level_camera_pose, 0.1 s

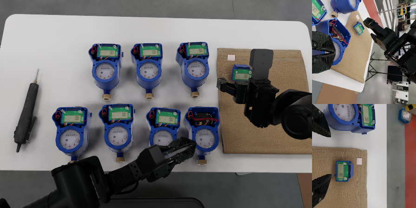R 288 822 361, 3 78 62, 100 -2 -2, 79. L 131 787 141, 81 39 43, 47 -1 -88, 0. Camera 943, 3 95 32, 100 -3 0
R572705340503578562600498498079 L533697285581539543547499412000

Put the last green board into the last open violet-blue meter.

R583716344505577564600497495079 L533695286582537544547500412000
